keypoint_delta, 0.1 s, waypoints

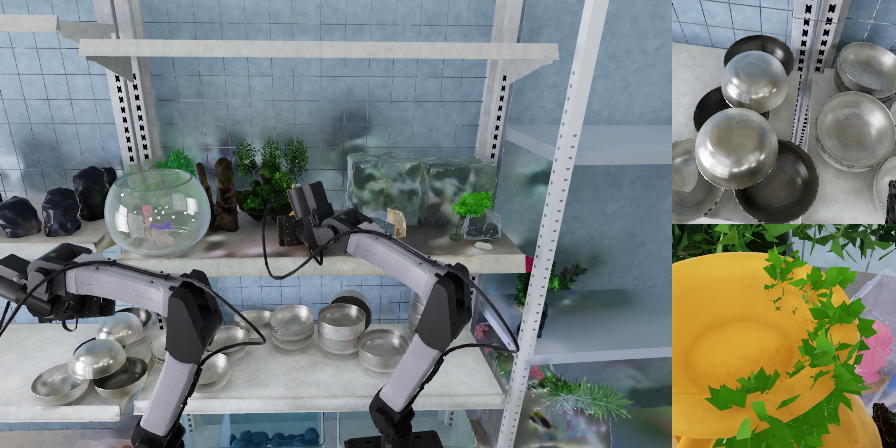R -77 437 1028, -23 32 92, 97 -1 25, 79. L -510 535 846, -11 55 83, 99 -3 16, 94. Camera 833, 0 38 92, 100 -1 0

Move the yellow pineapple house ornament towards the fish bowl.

R498501500510501503498501498 L500500500
